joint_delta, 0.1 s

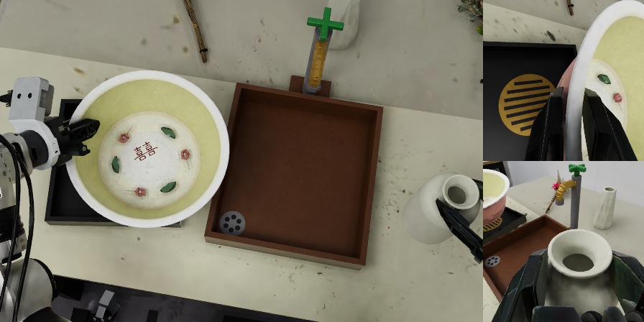R joints -29 -60 -29 -8 42 51 59, 321 -210 237, 68 69 -27, 71 -70 -2, 45. L joints -62 73 -7 38 -55 80 -32, 358 293 169, 68 -37 -64, -4 -88 47, 12. Camera 65 19 941, 34 6 -94, 18 -98 0

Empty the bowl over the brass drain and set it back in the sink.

R500500500500500500500472 L589552574413494405552488
